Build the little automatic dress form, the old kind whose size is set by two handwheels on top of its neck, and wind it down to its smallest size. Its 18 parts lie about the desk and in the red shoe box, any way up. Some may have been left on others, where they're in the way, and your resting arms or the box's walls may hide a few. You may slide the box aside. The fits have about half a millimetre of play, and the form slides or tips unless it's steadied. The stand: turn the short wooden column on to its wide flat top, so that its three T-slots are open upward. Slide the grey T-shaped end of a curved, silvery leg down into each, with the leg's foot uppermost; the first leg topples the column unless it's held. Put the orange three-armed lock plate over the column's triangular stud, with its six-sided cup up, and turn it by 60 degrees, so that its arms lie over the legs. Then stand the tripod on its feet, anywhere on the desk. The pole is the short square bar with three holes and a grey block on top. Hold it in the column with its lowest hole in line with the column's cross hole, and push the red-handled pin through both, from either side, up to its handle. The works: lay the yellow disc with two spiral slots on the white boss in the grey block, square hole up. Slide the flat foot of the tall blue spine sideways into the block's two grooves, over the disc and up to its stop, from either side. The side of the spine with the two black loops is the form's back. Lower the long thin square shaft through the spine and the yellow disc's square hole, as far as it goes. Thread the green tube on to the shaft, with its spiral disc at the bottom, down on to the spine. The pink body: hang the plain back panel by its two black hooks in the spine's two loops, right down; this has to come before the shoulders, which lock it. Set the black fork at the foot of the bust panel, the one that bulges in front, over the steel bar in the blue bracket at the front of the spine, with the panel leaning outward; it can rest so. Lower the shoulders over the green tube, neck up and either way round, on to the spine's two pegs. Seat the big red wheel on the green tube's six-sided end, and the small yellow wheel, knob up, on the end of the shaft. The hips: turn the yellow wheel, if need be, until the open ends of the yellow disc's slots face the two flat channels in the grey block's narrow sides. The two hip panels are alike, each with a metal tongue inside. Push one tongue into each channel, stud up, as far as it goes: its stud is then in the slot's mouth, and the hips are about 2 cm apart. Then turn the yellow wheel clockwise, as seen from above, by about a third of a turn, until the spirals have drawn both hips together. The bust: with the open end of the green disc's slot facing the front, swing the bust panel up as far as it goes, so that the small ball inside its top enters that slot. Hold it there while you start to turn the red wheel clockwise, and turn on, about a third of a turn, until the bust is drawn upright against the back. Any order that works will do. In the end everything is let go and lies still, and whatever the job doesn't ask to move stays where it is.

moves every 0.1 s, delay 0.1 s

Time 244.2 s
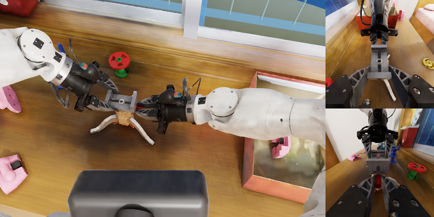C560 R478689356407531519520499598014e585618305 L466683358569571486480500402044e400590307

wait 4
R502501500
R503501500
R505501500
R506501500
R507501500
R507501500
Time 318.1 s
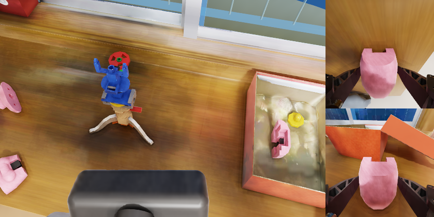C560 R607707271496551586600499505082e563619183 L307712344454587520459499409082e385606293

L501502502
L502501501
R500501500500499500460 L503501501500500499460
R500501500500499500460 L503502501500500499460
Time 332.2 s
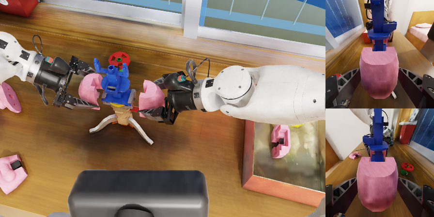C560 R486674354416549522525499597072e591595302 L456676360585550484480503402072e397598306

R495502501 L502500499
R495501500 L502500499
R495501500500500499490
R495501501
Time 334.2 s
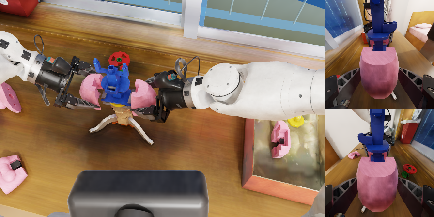C560 R481675356416550521523498597072e586595306 L457676360585550483479503402072e397597306

R496500501500500499490
R496501501
R495499501
R497499501
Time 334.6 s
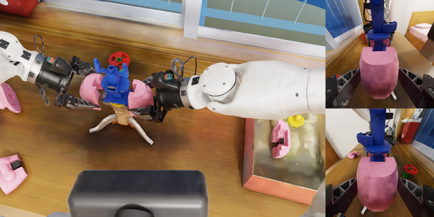C560 R479675356416551521523498597072e585595307 L457676360585550483479503402072e397597306

R497500501
R496500501
R497500501
R497500501
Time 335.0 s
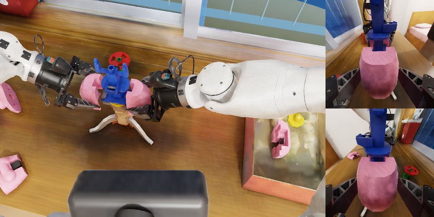C560 R478675356416551521523498597072e584595307 L457676360585550483479503402072e397597306

R496501501
R496501500
R496501501
R496501501
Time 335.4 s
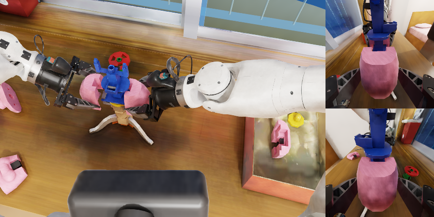C560 R477675356416551521523498597072e584596308 L457676360585550483479503402072e397597306

R496501501
R498501500
R499500500
hold
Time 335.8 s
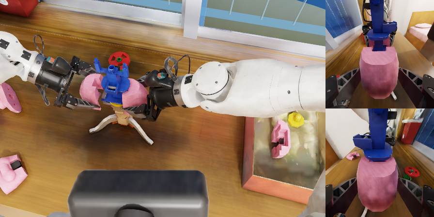C560 R476675357416551521523498597072e583596309 L457676360585550483479503402072e397597306

hold
R498500500
R497500501
R496500501
R496501501
R496501501
R497501501
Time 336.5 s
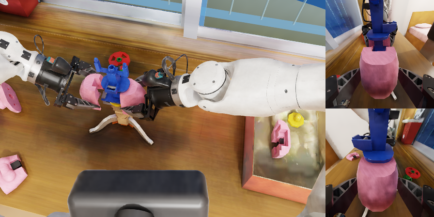C560 R474675357416551521523498597072e582596309 L457676360585550483479503402072e397597306

R497500501
R496500501
R497501501
R497501501
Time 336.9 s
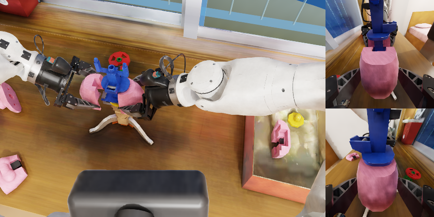C560 R473675357416551521523498597072e581596310 L457676360585550483479503402072e397597306

R496500501
R497500500
hold
hold
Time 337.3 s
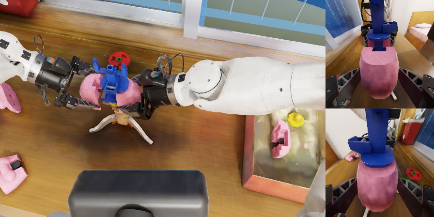C560 R472675358416551521523498597072e580596310 L457676360585550483479503402072e397597306

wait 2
L501499500
L502498500
L503497500499500500490
L504497500
L505498499
L506499499
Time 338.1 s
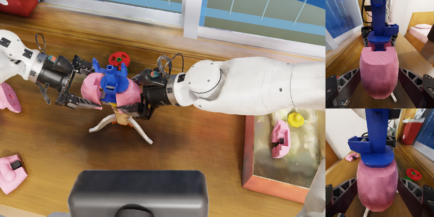C560 R472675358416551521523498597072e580596310 L458675360585550483479502402072e398597306

L503500499
hold
hold
hold
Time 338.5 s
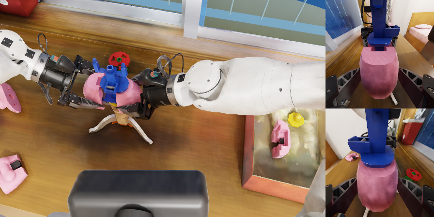C560 R472675358416551521523498597072e580596310 L459675360585549483479502402072e398596306

L501501499
hold
L503500499500501500490
L503500499
L505500498
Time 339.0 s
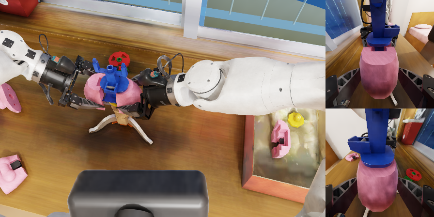C560 R472675358416551521523498597072e580596310 L460675360585550482478502402072e398596307

L507501499
L505501499
L502500499
hold
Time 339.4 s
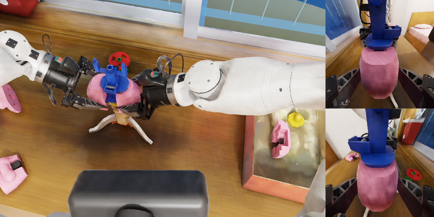C560 R472675358416551521523498597072e580596310 L462675359585549482478503402072e398596307

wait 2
L501501500
L503501499
L505500498
L507500498
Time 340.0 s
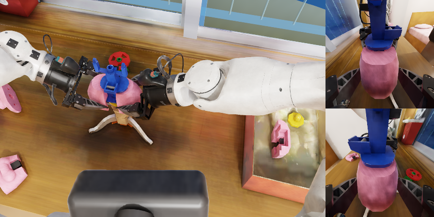C560 R472675358416551521523498597072e580596310 L463675359585549483478503402072e399596307

L507501498
L506501498
L505500498
L505500498
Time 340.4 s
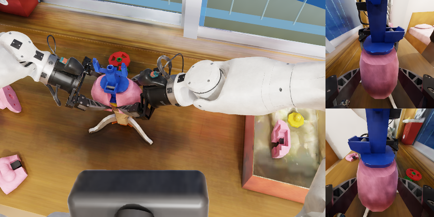C560 R472675358416551521523498597072e580596310 L465675359585549483478503402072e399595307

L503501499
hold
hold
L500500500
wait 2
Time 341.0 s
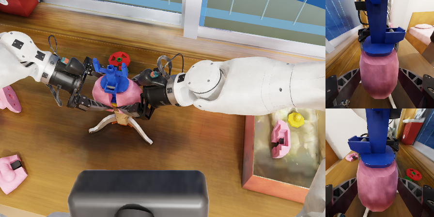C560 R472675358416551521523498597072e580596310 L466675358585550483478503402072e399595307

hold
R500500500501500500514 L500500500500500500514
R500500500501500500511 L500500500500500500512
R500500500500500500509 L500500500500500500510
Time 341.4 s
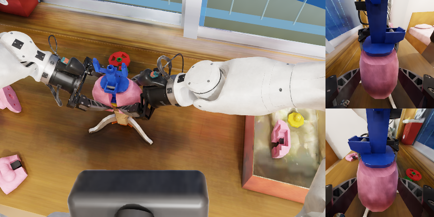C560 R472675358416551521523498597076e580596310 L466675358585550482478502402076e399595307

hold
hold
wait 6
R505497499 L497498501
R510494498 L493496501
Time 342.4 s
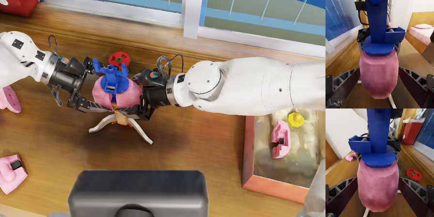C560 R472675357416551521523498597081e580596310 L465675358585550482478502402082e399595307

R510494499 L493496502
R510494498 L492495503
R511493497 L491494503
R513492498 L489493504
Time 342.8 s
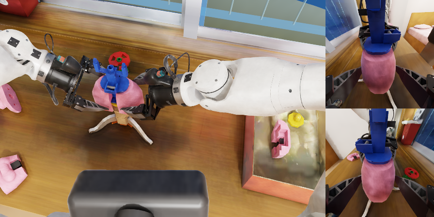C560 R476673356416551521523498597081e584595308 L463674359585550482478502403082e398595306

R513492498 L489493503
R512492498 L490494503
R512494497500500498473 L491494503
R513496496500500497473 L491494503
